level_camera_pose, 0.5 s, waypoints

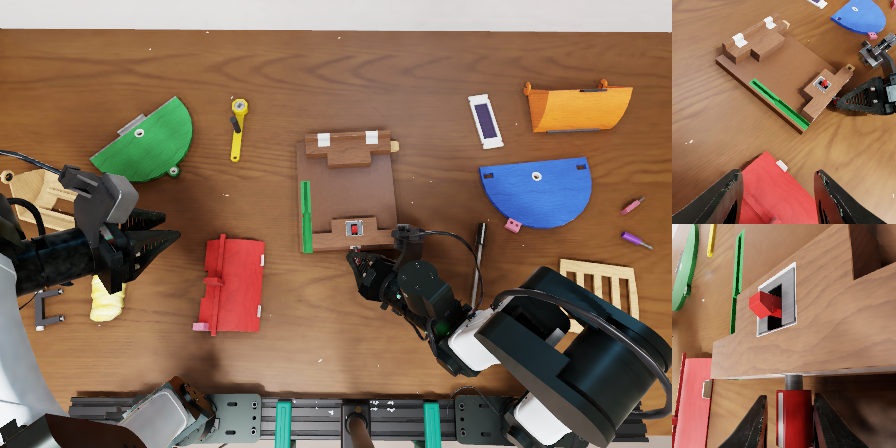R 35 758 193, -63 48 61, 63 78 4, 20. L -223 553 181, 70 55 46, 65 -23 -72, 34. Camera 786, 0 95 32, 100 0 0
R509690298437548561563578504020 L444638295570555546565477428034

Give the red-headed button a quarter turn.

R509690298437548561563577503004 L444638295569555546566478428034
